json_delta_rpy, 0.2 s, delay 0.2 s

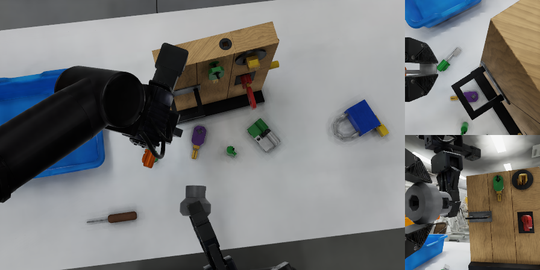R 309 46 200, 95 29 5, 3 6 -100, 60. L 470 104 183, 11 3 -99, -42 -91 -8, 16. Camera 233 38 1178, 22 -2 -98, -11 -99 0

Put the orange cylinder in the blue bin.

{"right": {"grip": 0.18}, "left": {"position": {"x": 7.4, "y": 24.2, "z": -8.0}, "rotation": {"roll": -0.2, "pitch": -1.4, "yaw": -6.0}, "grip": 0.00}}
